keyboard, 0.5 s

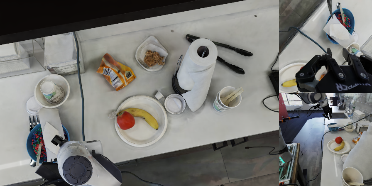R -252 991 113, -31 92 26, -76 -40 51, 40. Camera 1199, 0 95 30, 100 0 0

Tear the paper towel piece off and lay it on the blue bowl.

esc
